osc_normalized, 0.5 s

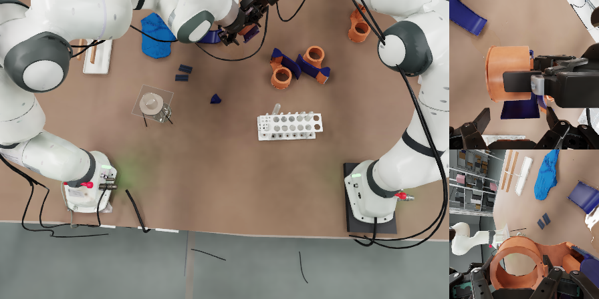R 512 -14 248, -44 74 -51, 37 -36 -85, 78. L 458 -49 253, 22 -44 -87, 43 -75 49, 88. Camera -185 8 1154, 25 1 -97, 3 -100 -1

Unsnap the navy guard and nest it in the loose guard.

[-0.001, 0.000, -0.005, 0.000, 0.000, 0.000, 0.13, 0.025, -0.043, -0.089, 0.000, 0.000, 0.000, -1.00]
